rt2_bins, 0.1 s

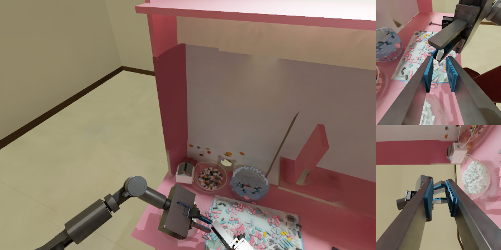R 285 -90 166, 79 61 1, 0 1 -100, 18. L 292 -60 161, -18 -80 -57, -98 22 0, 20. Base. Camera 57 0 840, 75 1 -66, 0 -100 -1

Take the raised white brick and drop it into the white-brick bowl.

0 128 128 128 128 128 128 236 128 127 129 128 128 128 186 128 128 128
